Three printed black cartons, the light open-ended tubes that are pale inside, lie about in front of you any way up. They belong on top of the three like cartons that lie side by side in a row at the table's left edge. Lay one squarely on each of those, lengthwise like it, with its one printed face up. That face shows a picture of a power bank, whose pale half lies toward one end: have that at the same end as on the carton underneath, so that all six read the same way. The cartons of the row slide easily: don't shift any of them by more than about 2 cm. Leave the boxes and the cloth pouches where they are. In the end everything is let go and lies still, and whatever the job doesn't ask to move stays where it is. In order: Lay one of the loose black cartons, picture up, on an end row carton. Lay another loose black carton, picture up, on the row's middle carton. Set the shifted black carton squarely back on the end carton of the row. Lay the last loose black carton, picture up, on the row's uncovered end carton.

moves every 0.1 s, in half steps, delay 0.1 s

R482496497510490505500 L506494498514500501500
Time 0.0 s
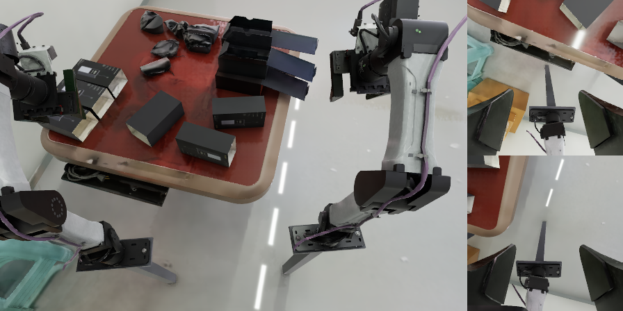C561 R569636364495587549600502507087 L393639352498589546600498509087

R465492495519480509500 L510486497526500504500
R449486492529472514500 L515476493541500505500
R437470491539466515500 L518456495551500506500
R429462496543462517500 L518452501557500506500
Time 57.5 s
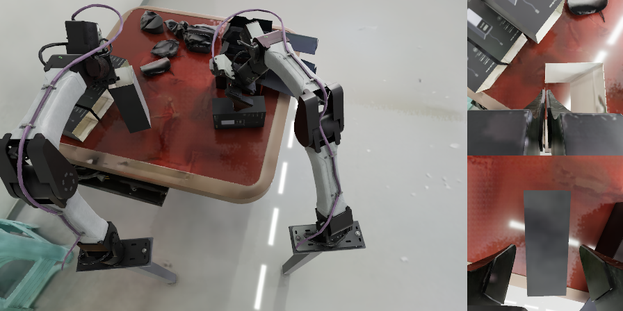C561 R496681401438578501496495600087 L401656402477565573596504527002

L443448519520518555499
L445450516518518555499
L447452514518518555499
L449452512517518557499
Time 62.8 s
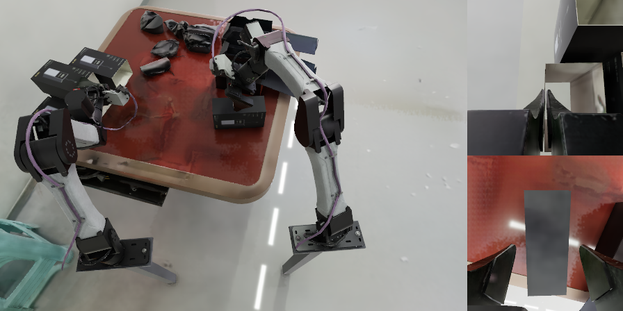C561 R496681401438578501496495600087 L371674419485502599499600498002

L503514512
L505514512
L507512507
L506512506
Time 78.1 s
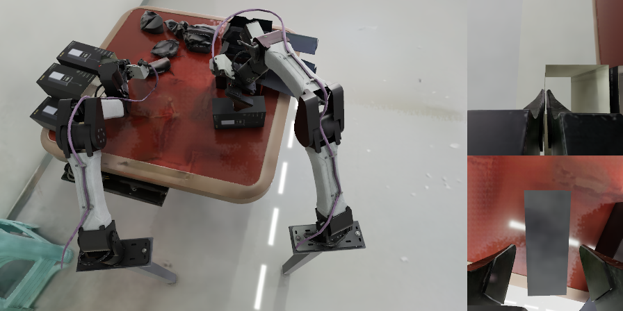C561 R496681401438578501496495600087 L380678449474500597499600500002

L504502498
L504498498506498496499
L504500498506498496499
L504500498506498496499
L504498498506498498499
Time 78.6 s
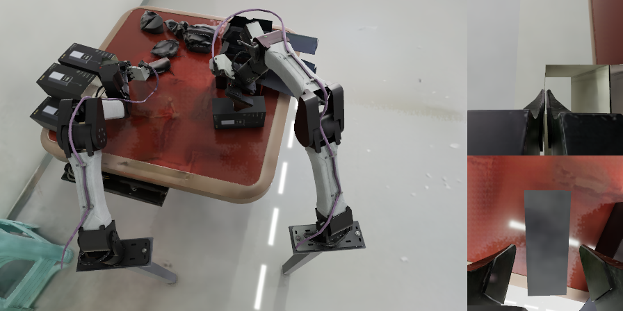C561 R496681401438578501496495600087 L380679449474500597499600499002

L504498498506498498499
L504498498
hold
hold
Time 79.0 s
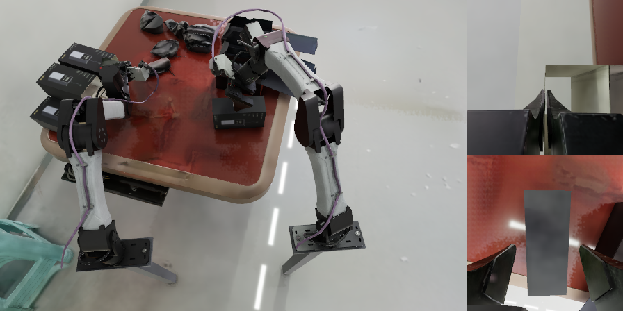C561 R496681401438578501496495600087 L380679449474499597499600500002

hold
hold
hold
hold
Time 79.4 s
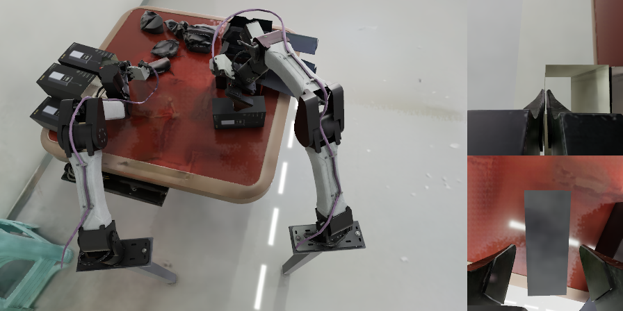C561 R496681401438578501496495600087 L380679449474498597500600502002

hold
hold
R500514502 L500502498498500500540
R498526504 L500502498498500500540
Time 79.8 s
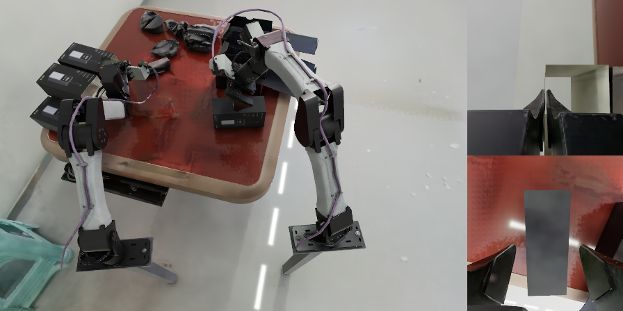C561 R496681401438578501496495600087 L380679449474498596500600502007

R498536504502502498500 L500502500498500500540
R497538510 L500502500498500500517
R497532514506502500500 L500502500498500500511
R495522518508502501500
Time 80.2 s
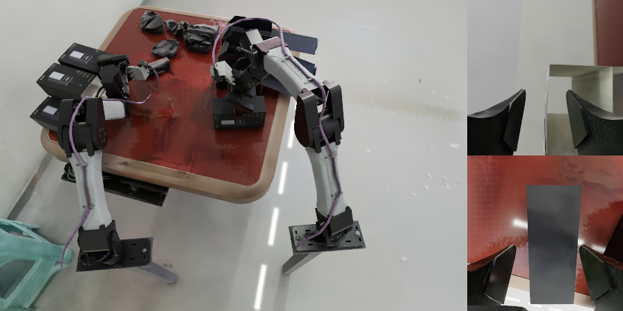C561 R496687399439579498496499600087 L380679449473498596500600502055

R495526518508502501500 L508504497
R497536516506502500500 L516502495
R497544516506502500500 L523502490
R497550518508502501500 L531502487
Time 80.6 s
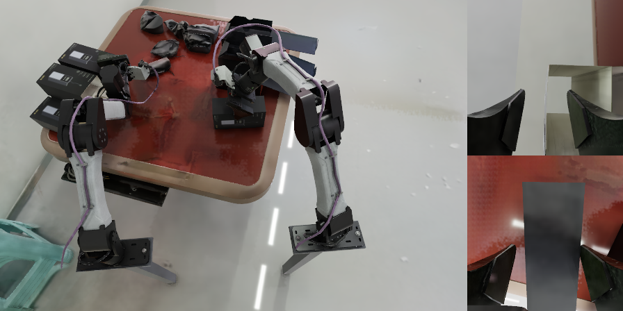C561 R496692400439579499496498600087 L381679449473498596500600502056

R497550518506502500500 L533494487
R497544518506502500500 L533482485
R498526520508502501500 L541472483506500502500
R499526516 L548464478508500501500
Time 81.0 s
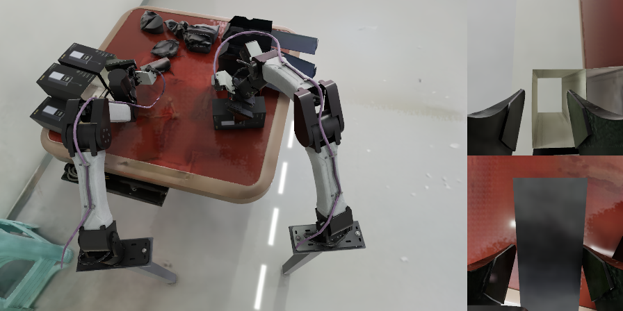C561 R496697400438579500496496600087 L386684447474503597501600497056

R501522512 L556454475510498501500
R501514514 L560442473512498501500
R501514512 L556410473516496499500
R501514510 L552380472520494496500
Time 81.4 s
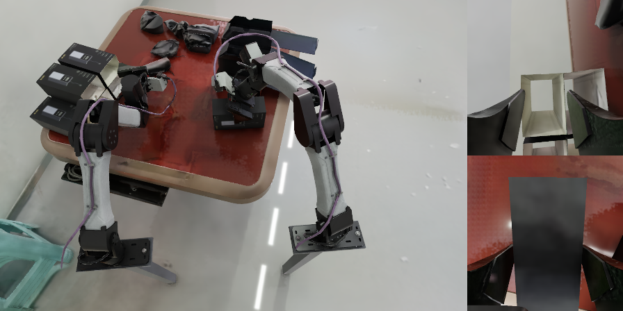C561 R495698401438578501496495600087 L396689444475506597500600494056

R503516508 L536356479520496498500
R504516504 L523358484518498501500
R504516502 L511380487512500501500
R504514500 L505414490
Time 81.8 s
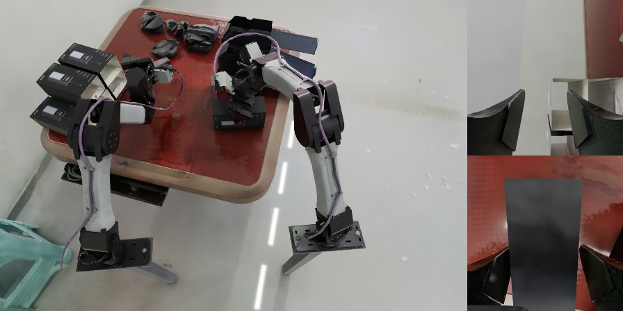C561 R495698402437578502496493600087 L403674442475498597501600503056

R502510500 L505434492
R502510500 L507438493498502504500
R502508498 L508434495
R500504500 L506428496
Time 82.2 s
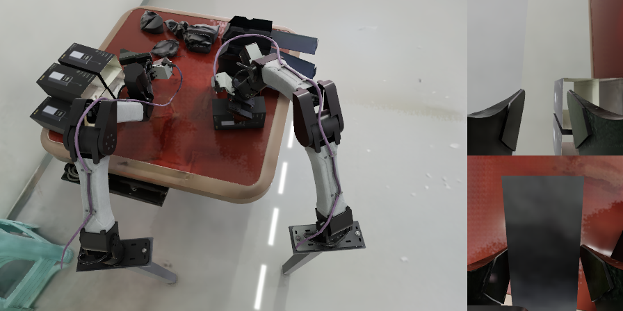C561 R496699402438578502496494600087 L404670442474499597501600502056

L508424495
L508422497504502504500
L508418497506502504500
L508418497506502504500
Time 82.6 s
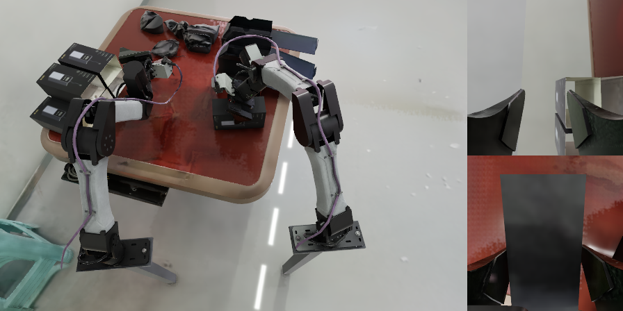C561 R496700402438579502496495600087 L404669441475501597500600500056

L506420498508502503500
L506422498508502503500
L506426498508502503500
L506426498508502503500
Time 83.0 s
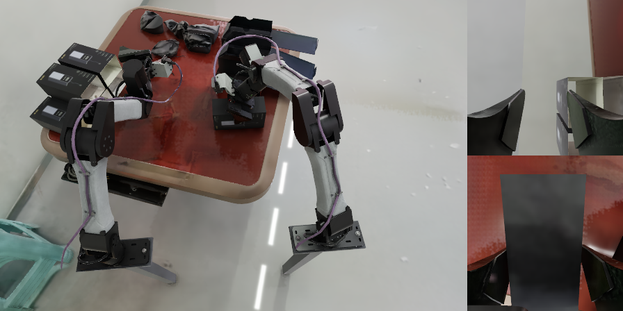C561 R496700402438579502496495600087 L404668441475501597500600499056

L506426498510502503500
L506424498510502503500
L504430500510502503500
L504454500506502502500
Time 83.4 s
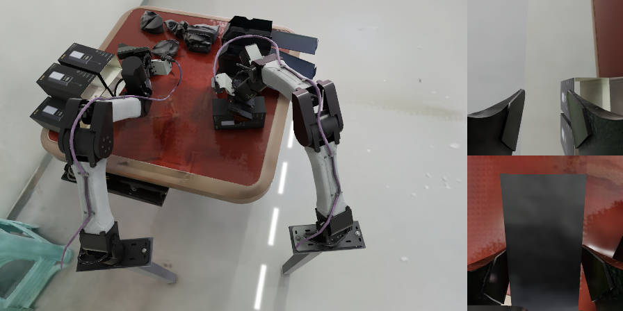C561 R496700402438579502496494600087 L405663441475499597500600501056

L502488500
L502516502
L502522502
L502518502
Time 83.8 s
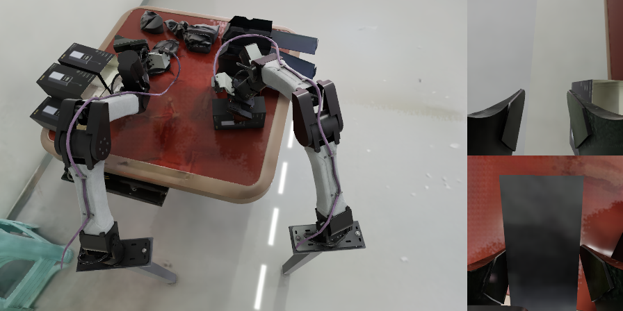C561 R495700402438578502496494600087 L405656441475496597499600504056

L502516502
L500514502
L500514500
L500514500
L500512500
L500512500
R500500500500500500475 L500512500500500500484
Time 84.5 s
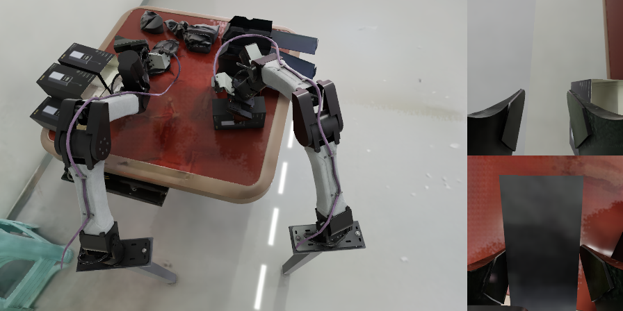C561 R495700402438578502496494600087 L405657441475496597499600504056

R500500498500500500475 L500512500500500500484
R500500498500500500485 L500512500500500500490
L500512500
L500510502
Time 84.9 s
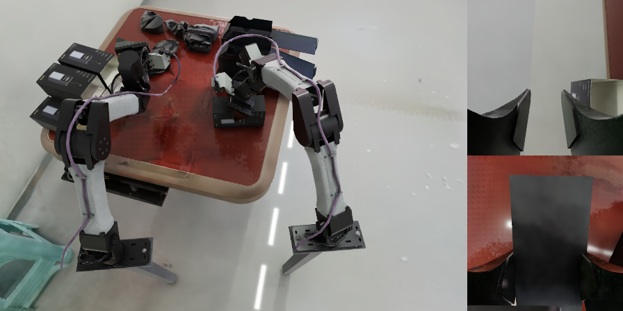C561 R495700402438578502496494600065 L405657441475497597499600503041

L500508502
L500506502
L500504502
R502482498
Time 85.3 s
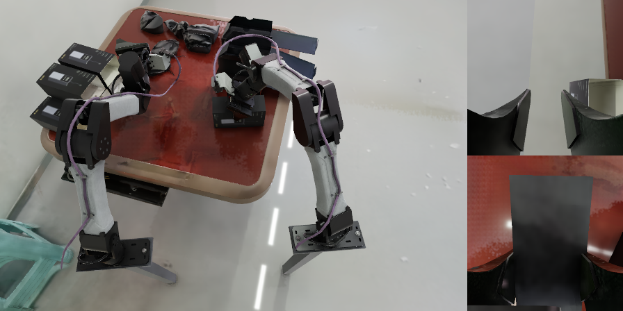C561 R495700402438578502496494600065 L405658441475497597499600503041

R502462498
R494452500496512502500
R486448501496526506500
R482450497493538511500 L504510478502496494500
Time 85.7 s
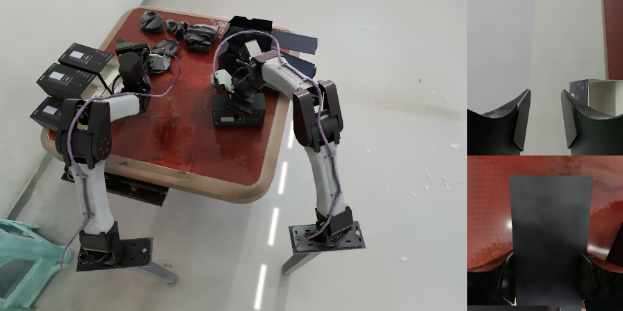C561 R495697403438578503499496600065 L405658441475496597499600504041

R476442498493546515500 L507520457503494488500
R466426503497546516500 L517522432506488477500
R461412511502546520500 L520496418515484467500
R467418513503538518500 L514458427523482466500
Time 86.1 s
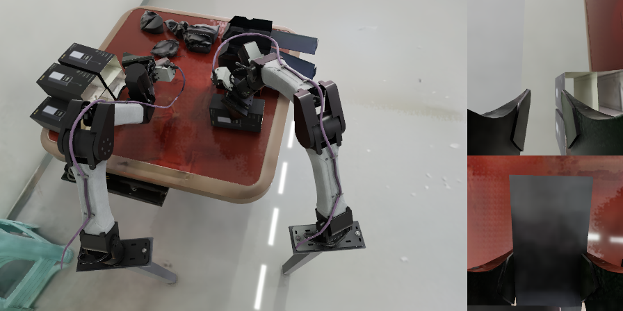C561 R493696400438578508520506598065 L408670435475503597502600497041

R471426510501538518500 L510428423531478459500
R471428508499540518500 L507420417535476455500
R475434508501534516500 L504432423531478459500
R470428506501536516500 L512440423531480459500
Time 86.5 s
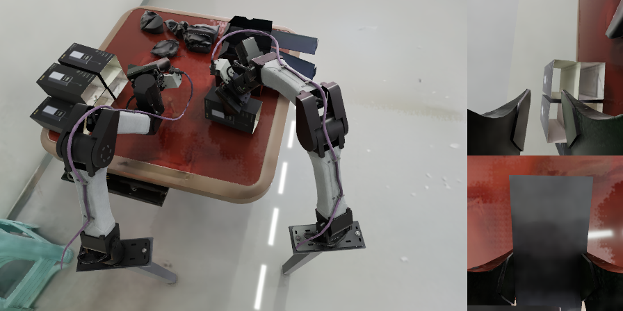C561 R490691401436575516538513592065 L414670424469502595516599503041

R471424508501538518500 L514448421529478458500
R474426506503534516500 L510452425527480460500
R474426506503534518500 L514444421529482460500
R475426508501536518500 L515442417529482458500
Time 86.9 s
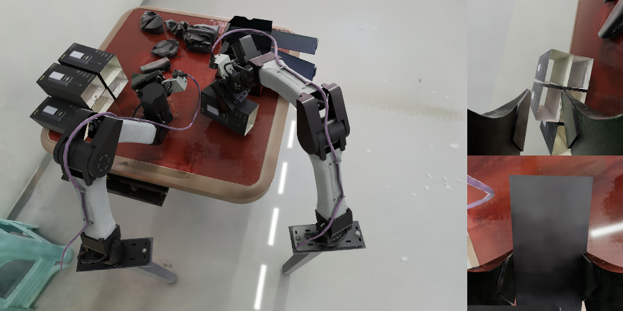C561 R487687400436574522552520583065 L419669414464500593530595512041

R475428508501534518500 L514446419527484460500
R475428508501534518500 L522444418527486458500
R475426508503534518500 L521448416527488458500
R475424508503534518500 L523452414525490458500
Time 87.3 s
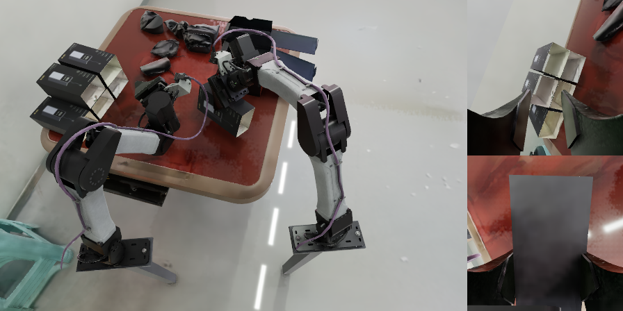C561 R485684399438574527564528572065 L425666403461498592544587521041

R477422508503534518500 L525450414525494460500
R477424508501536516500 L525448416523496460500
R479424510501536516500 L526448418523498460500
R479420512503536518500 L530448419521502462500
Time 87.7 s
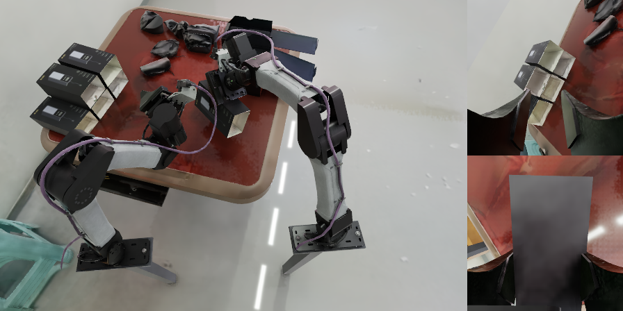C561 R482682399440574531574535558065 L433662391463496593558577527041

R477414514503536518500 L532450421517506465500
R477410516505536518500 L532452425515508467500
R477406516505538518500 L534452429514512471500
R481412512503538516500 L539458431510516475500
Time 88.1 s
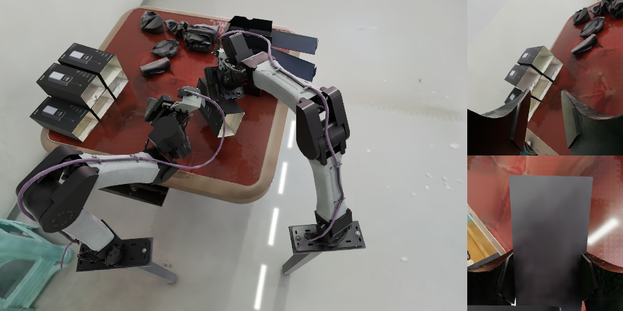C561 R480680399444574536581541543065 L442655379470493595571565528041

R485418509501538514500 L537464437506518479500
R487418511501538514500 L546466442505522482500
R487422513501540514500 L550470448505524486500
R489428511501538512500 L549478456501524492500
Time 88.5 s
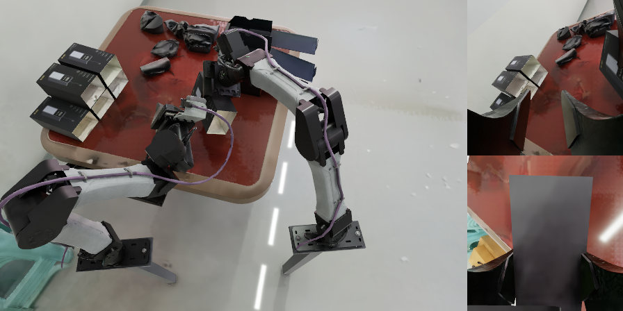C561 R478676400448574542585546526065 L452650370482490598581555521041

R489434513501536510500 L556492467502522496500
R491440513501532508500 L556496477502520496500
R491448515502528506500 L559500485504520496500
R493464513500522504500 L556502492504518498500
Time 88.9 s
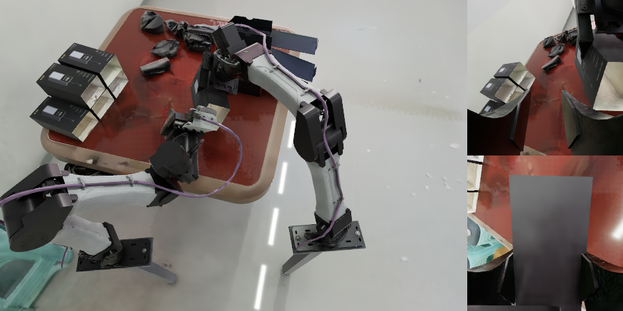C561 R476669400452574547586549511065 L461649364493489599584554512041

R495482510502516502500 L548502500504514496500
R497492508502510500500 L540496503504510496500
R497498508504506500500 L535492505504506494500
R495496508 L533486507504506494500
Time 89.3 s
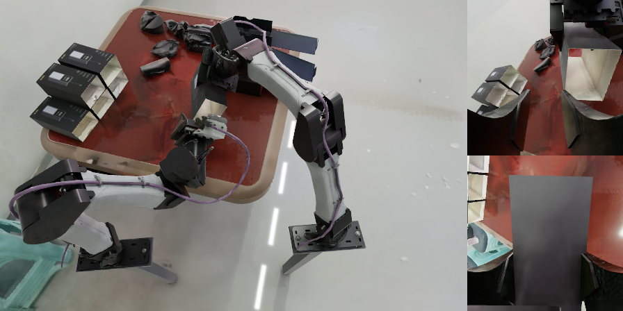C561 R476666401454574549586551504065 L468654364499490599583555507041

R495494508506502500500 L529482506506504494500
R493494509 L525482506506504494500
R495494508 L527484506504504494500
R495492508 L525484506504504494500
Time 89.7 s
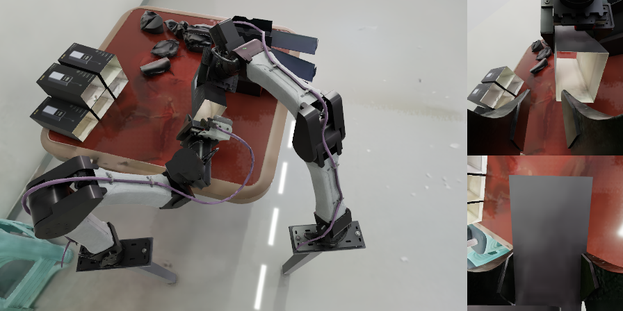C561 R476667401455574550587550503065 L471656364500489599584554506041

R496488506 L522482504504504494500
R496488506 L516482503504504496500
R496490504 L514480503504504496500
R496492504 L512478503
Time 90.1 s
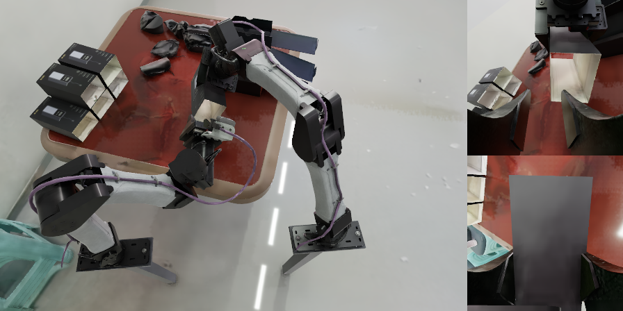C561 R476667401456574551587550504065 L472656365500489599584554506041

R498494502 L512478503
R498496502 L512480503
L512480503
L510482503
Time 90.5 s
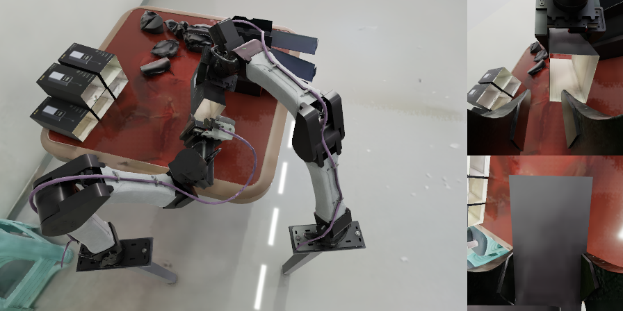C561 R475666402455573551586550504065 L473655365500488599585552506041

L506490502
L502496500
hold
hold
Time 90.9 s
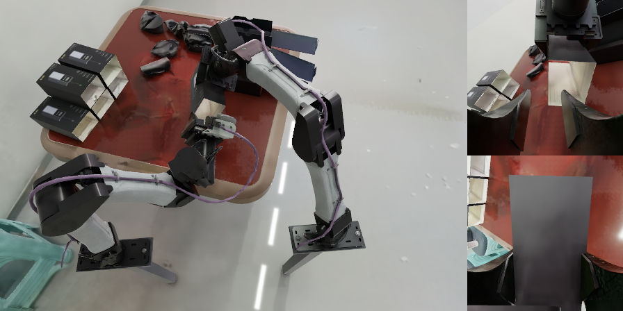C561 R475666402455573552586550504065 L474654365501487599586551506041

hold
hold
L498496498
L498496498
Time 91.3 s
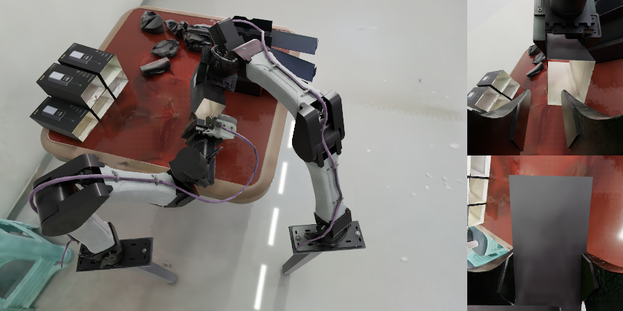C561 R475666402455573552586550504065 L474654365502488599585552505041

L498494498
L498494500
L498494500
L487518515500500496500
L478542530500502496500
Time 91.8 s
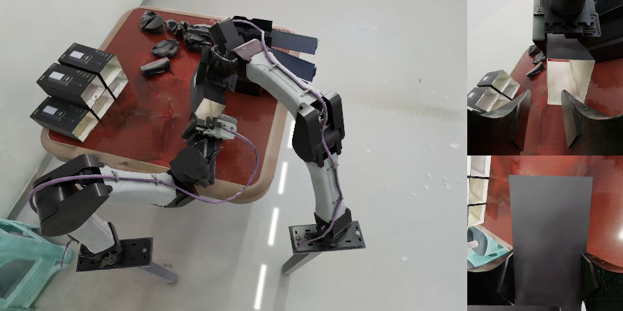C561 R475666402455573552586550504065 L474654365502488599585553505041

L478546530
L477554538
L486556545
L491548535
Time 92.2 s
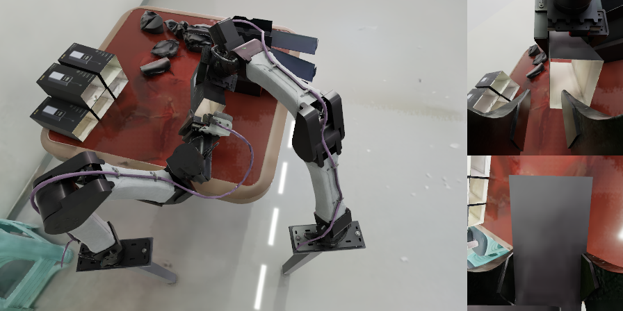C561 R475666402455573552586550504065 L472656369502487599585552505041

L493540537
L497528534500504494500
L497526534500502494500
L497522534500502494500
